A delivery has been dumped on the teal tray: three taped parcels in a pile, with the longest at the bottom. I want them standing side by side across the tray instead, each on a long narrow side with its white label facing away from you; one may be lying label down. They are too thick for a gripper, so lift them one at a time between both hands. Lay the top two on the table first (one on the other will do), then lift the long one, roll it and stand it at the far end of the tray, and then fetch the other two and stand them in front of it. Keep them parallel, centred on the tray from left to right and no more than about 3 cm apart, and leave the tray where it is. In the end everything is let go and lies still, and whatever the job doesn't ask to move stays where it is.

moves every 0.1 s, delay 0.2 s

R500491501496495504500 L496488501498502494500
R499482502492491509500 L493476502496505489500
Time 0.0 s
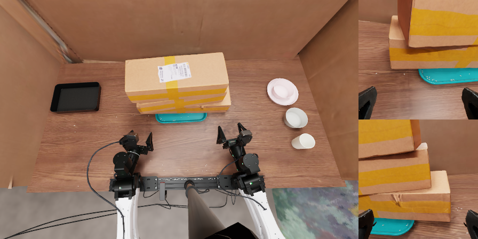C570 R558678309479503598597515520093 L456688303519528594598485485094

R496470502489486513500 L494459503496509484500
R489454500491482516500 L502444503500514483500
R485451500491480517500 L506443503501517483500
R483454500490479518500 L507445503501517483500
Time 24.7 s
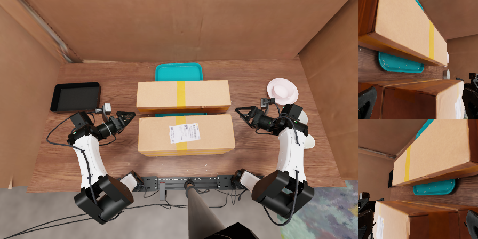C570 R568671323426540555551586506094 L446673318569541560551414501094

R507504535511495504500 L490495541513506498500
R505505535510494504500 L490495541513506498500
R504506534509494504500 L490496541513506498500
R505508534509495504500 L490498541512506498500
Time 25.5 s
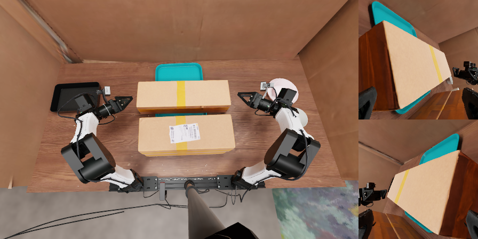C570 R575679349420523555546582533094 L439681345577524559547416474094

R500519516499498503500 L496508523506503499500
R500516512 L497507518504502499500
R499514510 L497505515503501500500
R499516508 L498508514
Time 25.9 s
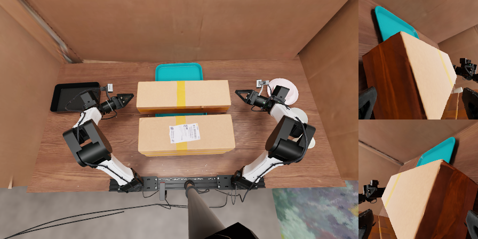C570 R576688357418519553544582537094 L437690353579520558545417467094

R499516506 L498507513
R500513505 L498504512
R500510504 L498502511
R500509504 L497501511
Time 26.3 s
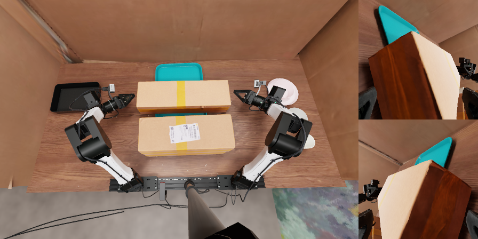C570 R575693360417519553543582538094 L437695355580519557544417467094

R500508504 L497501510
R500509504 L497501511
R500509504 L497501511
R500506504 L497499510
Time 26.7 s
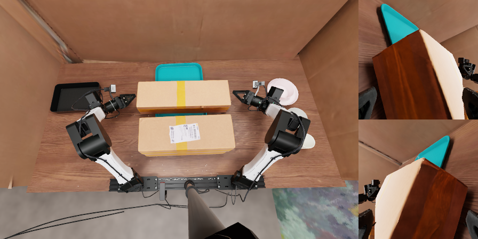C570 R575696361417518553542582538094 L438697356580519557544416467094

R501504503 L497497509
R501501502 L496494509503500501500
R502501502 L496493508503500501500
R502501501 L497494508
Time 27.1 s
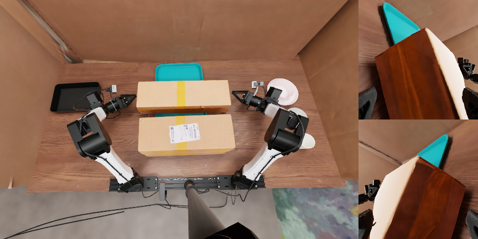C570 R575698361417518553542583537094 L438699357580519557543416467094

R501501501 L497493507
R501501501 L497494506
R501501501 L499496503
R501502501 L500498501
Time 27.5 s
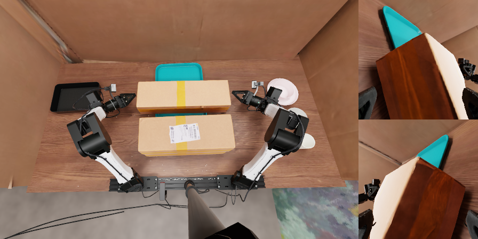C570 R575697362417518553542583538094 L437698358580518557544417466094

L500500500
hold
hold
hold
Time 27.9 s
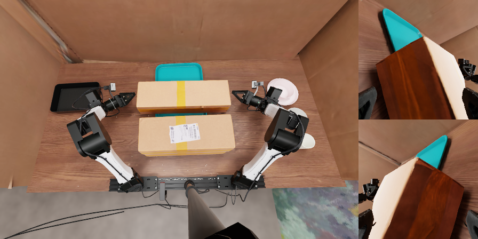C570 R575698362417519553543582537094 L437698359580518558544417465094

hold
R487500500 L514499501
R474500500 L528500502
R464504495496500502500 L537504497496500498500
R463506491492501504500 L537505493491498497500
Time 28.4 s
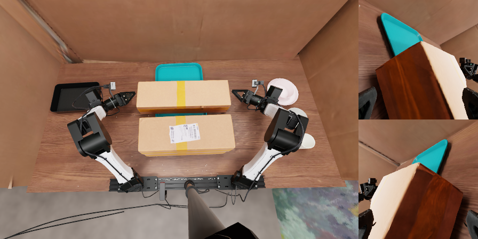C570 R574697364418518554545579542094 L438697361580517558546421460094

R465501486491497506500 L533499489490502495500
R464498481489492508500 L535494484490506494500
R469496480491491507500 L532493483493508494500
R458494470492484510500 L544491474493514490500
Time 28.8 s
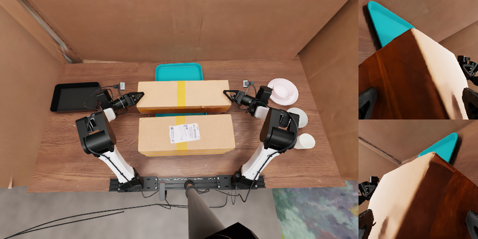C570 R564699364417518553543581540094 L448699361581518556544418463094

R446491461491477513500 L556488466493521486500
R450479462498478511500 L552476466500520489500
R455466463506479509500 L547463467508520491500
R453453459513477508500 L549451463514521493500
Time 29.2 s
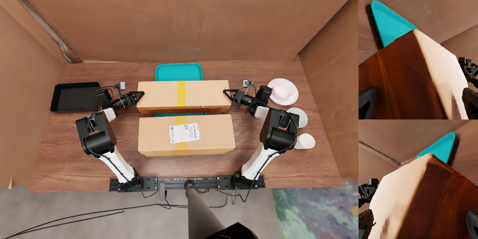C570 R564699364418519554544581538094 L448699361580519557545418465094

R453455460511476509500 L549452465512522492500
R453459462507475509500 L549456467509523492500
R451455458509472508500 L551452465512524493500
R452460457508472508500 L550457465511524493500
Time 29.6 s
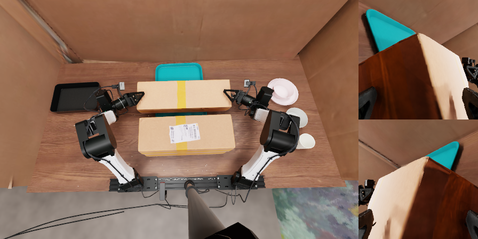C570 R564694364420515558547576545094 L449694360578517560548422459094

R452463458507472508500 L550459465509524492500
R452456455511472506500 L550453463513524494500
R452461456509472506500 L550459463510525494500
R452466456506472506500 L550463464507525494500
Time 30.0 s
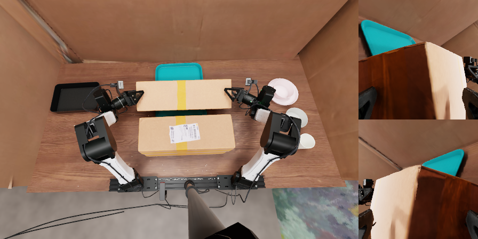C570 R564689363420513558547573550094 L449690360578514561549426454094

R452459455510472504500 L550456462512526496500
R452463455509472505500 L550460462511526496500
R452466456508472505500 L550463462509526495500
R453463454509472503500 L550459460512526497500
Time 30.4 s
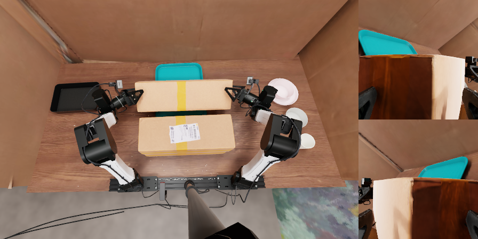C570 R564684363420509559549568555094 L449685359577511563551431449094

R453469454506472503500 L550466461508526496500
R454461453511472501500 L549458458512526498500
R454463455511472501500 L549460460511526498500
R452457457514470500500 L551456462513528500500
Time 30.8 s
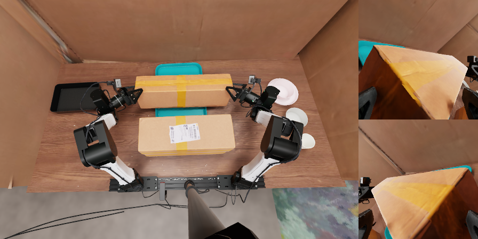C570 R564680362420506560549563560094 L449680359577506564552437443094

R452464458510470500500 L551464463510528500500
R450463459512468499500 L552459465514530502500
R450467459510468498500 L552461465513530502500
R451474459506468498500 L552464464512530502500
